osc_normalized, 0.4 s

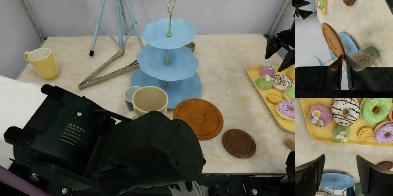R 372 -397 110, 0 -15 -99, -99 -11 1, 68. L 75 -43 157, 48 -66 -58, -32 48 -82, 8. Camera -126 15 477, 68 2 -74, 1 -100 -2

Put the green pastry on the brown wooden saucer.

[0.001, -0.002, -0.128, 0.000, 0.000, 0.000, -0.48, 0.000, 0.000, 0.000, 0.000, 0.000, 0.000, 1.00]
